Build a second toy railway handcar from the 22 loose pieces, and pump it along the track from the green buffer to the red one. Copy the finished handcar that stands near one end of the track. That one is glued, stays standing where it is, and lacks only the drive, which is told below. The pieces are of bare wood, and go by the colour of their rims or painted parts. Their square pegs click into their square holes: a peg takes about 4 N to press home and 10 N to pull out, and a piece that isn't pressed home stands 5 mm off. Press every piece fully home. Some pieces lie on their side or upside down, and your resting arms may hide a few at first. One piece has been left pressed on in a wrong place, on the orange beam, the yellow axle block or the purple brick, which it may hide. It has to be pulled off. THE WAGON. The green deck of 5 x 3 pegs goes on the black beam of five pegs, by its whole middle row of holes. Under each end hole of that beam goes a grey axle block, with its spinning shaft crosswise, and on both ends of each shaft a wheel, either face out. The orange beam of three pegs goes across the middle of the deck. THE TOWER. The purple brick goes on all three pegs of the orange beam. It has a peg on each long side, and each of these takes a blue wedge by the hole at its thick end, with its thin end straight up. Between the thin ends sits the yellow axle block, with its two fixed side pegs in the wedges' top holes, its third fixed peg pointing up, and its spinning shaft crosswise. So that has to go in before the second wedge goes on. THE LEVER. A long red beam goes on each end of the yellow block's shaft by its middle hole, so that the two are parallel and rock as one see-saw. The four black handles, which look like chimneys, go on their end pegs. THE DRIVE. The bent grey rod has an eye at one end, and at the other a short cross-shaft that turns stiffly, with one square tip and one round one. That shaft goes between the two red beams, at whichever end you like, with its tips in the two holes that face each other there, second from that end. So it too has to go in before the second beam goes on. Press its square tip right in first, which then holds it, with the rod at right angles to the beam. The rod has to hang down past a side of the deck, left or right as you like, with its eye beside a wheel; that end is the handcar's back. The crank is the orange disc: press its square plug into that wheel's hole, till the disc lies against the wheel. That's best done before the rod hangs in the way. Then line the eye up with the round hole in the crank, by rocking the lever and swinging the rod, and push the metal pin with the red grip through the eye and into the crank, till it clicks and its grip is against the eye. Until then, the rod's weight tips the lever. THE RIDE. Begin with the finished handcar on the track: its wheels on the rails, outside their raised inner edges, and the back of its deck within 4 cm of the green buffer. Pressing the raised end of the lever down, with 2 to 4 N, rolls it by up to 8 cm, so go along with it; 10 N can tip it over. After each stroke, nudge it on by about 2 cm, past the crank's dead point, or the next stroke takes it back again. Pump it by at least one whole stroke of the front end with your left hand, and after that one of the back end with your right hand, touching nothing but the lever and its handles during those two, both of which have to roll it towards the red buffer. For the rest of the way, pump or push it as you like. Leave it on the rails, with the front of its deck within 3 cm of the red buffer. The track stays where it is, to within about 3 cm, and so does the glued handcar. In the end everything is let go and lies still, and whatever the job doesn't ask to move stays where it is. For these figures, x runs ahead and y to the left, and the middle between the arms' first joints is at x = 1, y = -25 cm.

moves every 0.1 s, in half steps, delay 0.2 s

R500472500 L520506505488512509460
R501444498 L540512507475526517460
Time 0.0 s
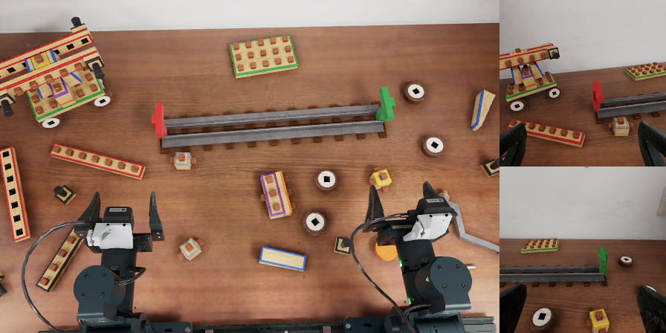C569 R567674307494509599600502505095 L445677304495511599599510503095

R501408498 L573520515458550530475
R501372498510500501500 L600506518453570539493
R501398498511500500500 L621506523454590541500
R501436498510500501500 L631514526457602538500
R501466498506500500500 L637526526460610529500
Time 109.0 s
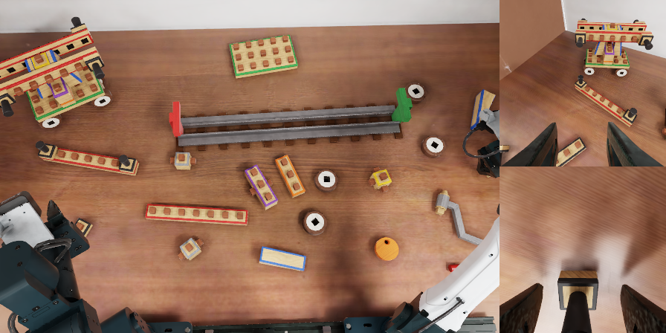C569 R637720334502600501591497541067 L416659292453543577585499552043

hold
hold
R499498502500500500460
R500498500500500500460
R500498500500500500460
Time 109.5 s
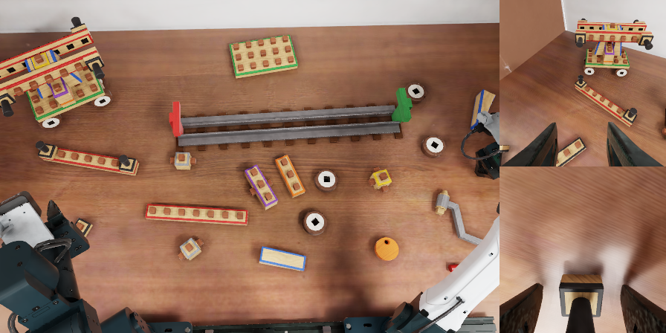C569 R637720334502600501591497541047 L416659292453543577585499552043

R500498500500500500470
R500498500500500500471
R500498500500500500471
R500498500500500500471
hold
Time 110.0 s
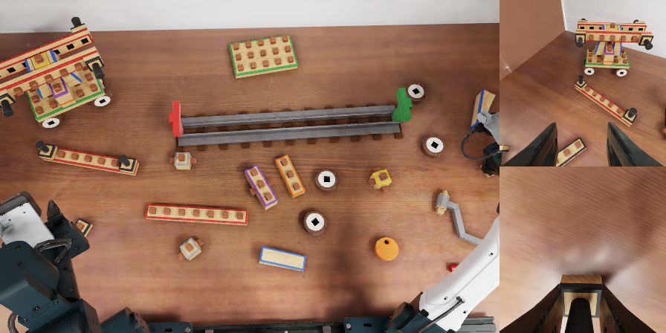C569 R637720334502600501591497541030 L416659292453543577585499552043

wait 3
R500468500
R500438500
R469406515504492499490
R445380536513486498490
R392388547519474500490
R358402561525468502490
R329432546523464508490
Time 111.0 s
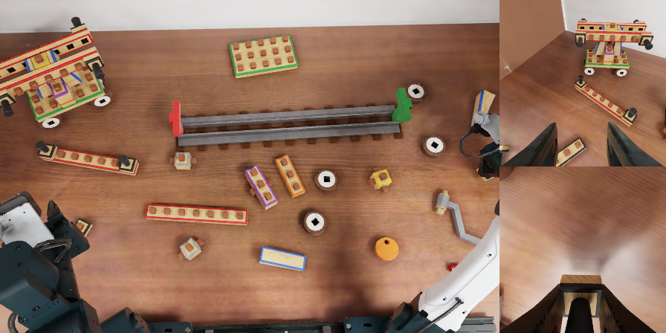C569 R628711333497600495589505546030 L416659292453543577585499552043

R321462529516466514490
R321476514513468517490
R323476508513468517490
R322470501513468517490
R319466496513468517490
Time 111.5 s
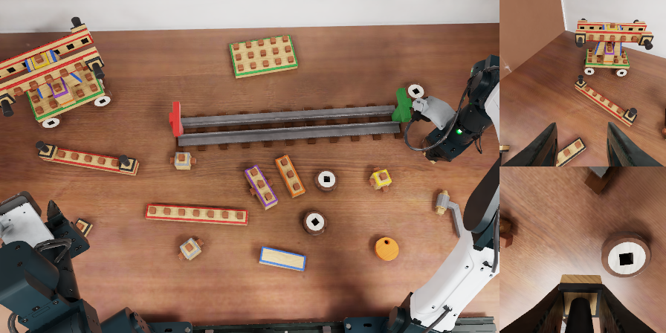C569 R593707337491600499572508569030 L416659292453543577585499552043

R321466486511468518490
R321466480508470520490
R325468469505470521490
R325468462505468521490
R327466450503468522490
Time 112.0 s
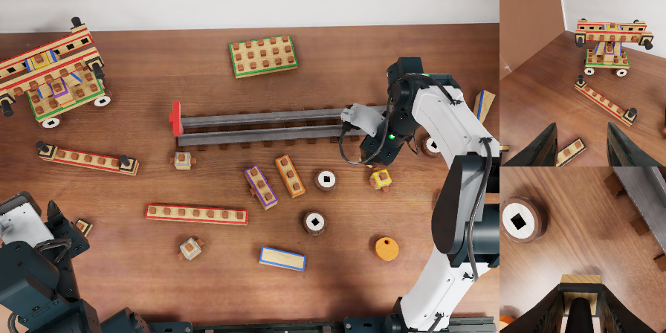C569 R557706333483598495551513585030 L416659292453543577585499552043

R327464442503468522490
R331462433500466523490
R335460428498466525490
R340464423494464523490
R344470425494464523490
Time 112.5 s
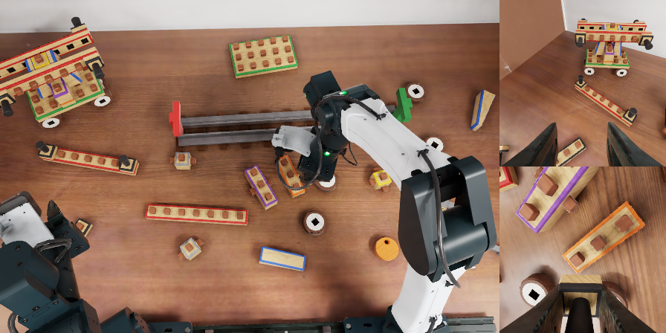C569 R523705320476596486524520595030 L416659292453543577585499552043

R367494443495470520490
R393524454492478516490
R436542478492490510490
R464542494497498509490
R479522499497500508490
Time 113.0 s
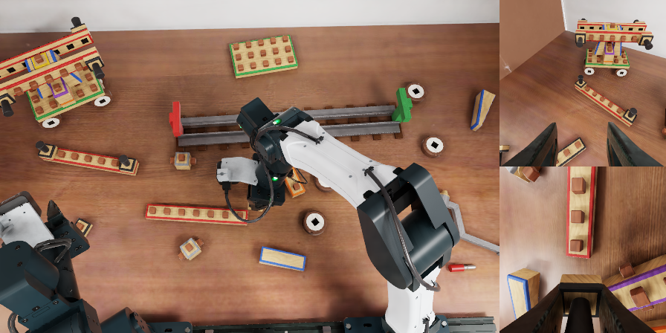C569 R500708308473593476501525597030 L416659292453543577585499552043

R490510492496500505490
R493504489495500502490
R493502491
R493502491
R493502491
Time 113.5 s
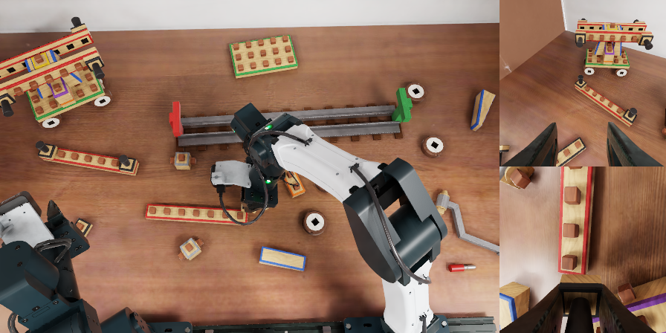C569 R499711309471593477501524597030 L416659292453543577585499552043

R493500491
R494500494
R496502494
hold
hold
hold
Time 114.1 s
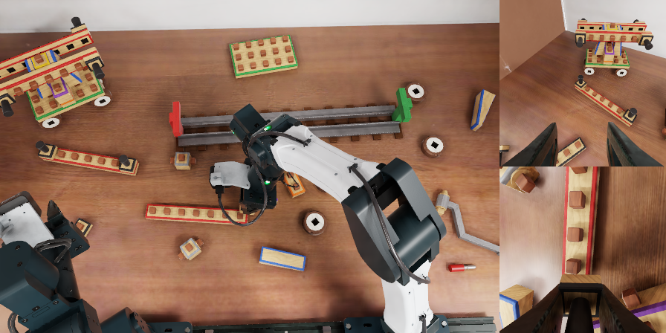C569 R498711308470592476501526597030 L416659292453543577585499552043

hold
R498502499499500502490
R498506499499502504490
R499508497
R499508497496502505490
R497504497
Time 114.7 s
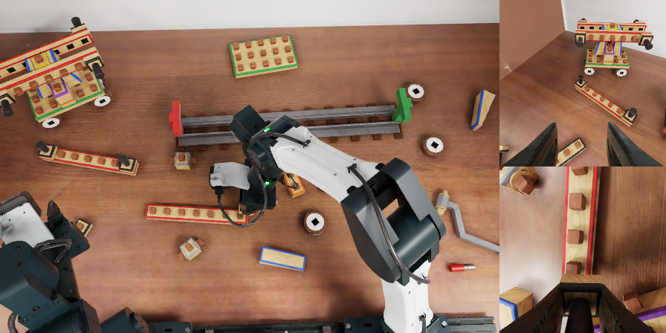C569 R498712308469592476501526597030 L416659292453543577585499552043

R495502496
R494502494
R492502493
R491502490
R490500492
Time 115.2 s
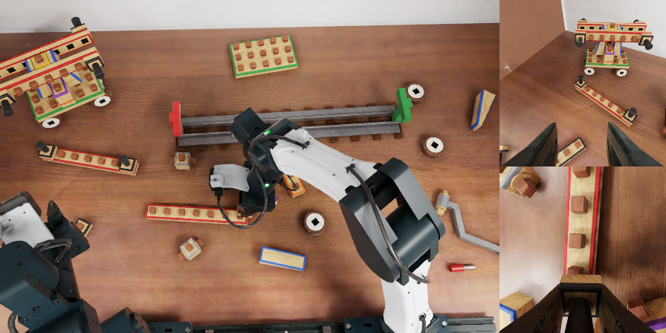C569 R497713307467591475501527596030 L416659292453543577585499552043

R495498496
hold
hold
hold
R498500499
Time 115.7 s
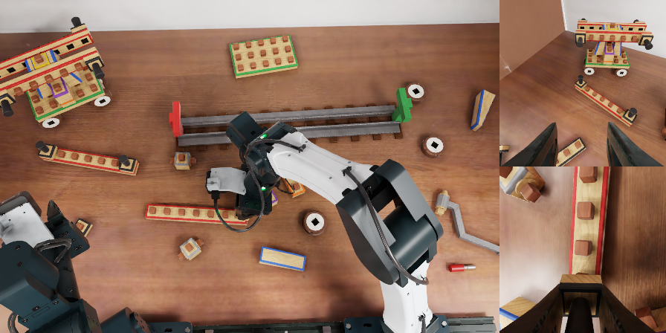C569 R495713305467591474501527596030 L416659292453543577585499552043

R495500496
R493500495
R494500494
R493498495
R493498495
R491498495
R491500495
